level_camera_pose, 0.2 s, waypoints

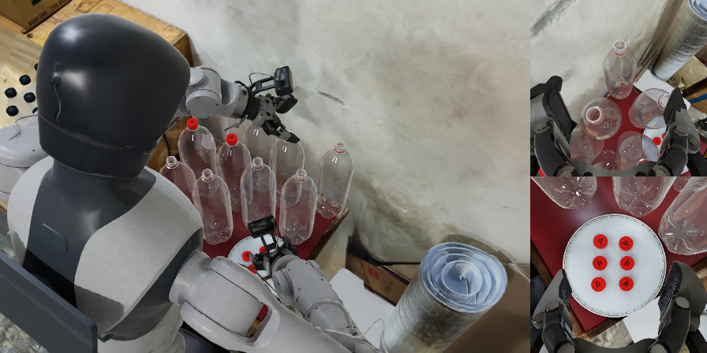R 7 1211 592, -28 70 66, 92 0 39, 96. L 74 939 804, 87 50 5, 6 0 -100, 96. Camera 1356, 0 82 57, 100 0 0
R502803398472570566592500539096 L518735451587550505506500400096

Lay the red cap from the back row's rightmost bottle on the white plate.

done
